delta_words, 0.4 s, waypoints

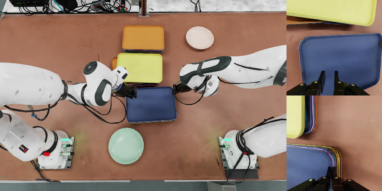R 187 981 398, -44 90 -2, 90 44 5, 5. L -64 915 347, 44 90 1, 90 -44 2, 21. Camera 1043, -1 93 36, 100 1 0

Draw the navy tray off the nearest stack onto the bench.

R right 5 up 31 tipaway 0 close 5 L right 0 tipaway 0 open 1
